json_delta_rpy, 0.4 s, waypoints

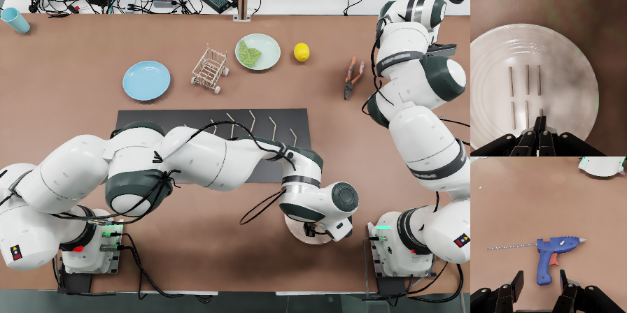R 527 -657 93, -66 -15 -74, -22 98 0, 54. L 39 -206 34, -1 2 -100, -99 12 1, 3. Camera -105 33 1017, 36 0 -93, 1 -100 0

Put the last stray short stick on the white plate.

{"right": {"position": {"x": -0.9, "y": -0.2, "z": -0.3}, "rotation": {"roll": 0.0, "pitch": 0.3, "yaw": 0.8}}, "left": {"position": {"x": 2.0, "y": -4.0, "z": -12.0}, "rotation": {"roll": -0.5, "pitch": -0.5, "yaw": -0.1}, "grip": 0.20}}
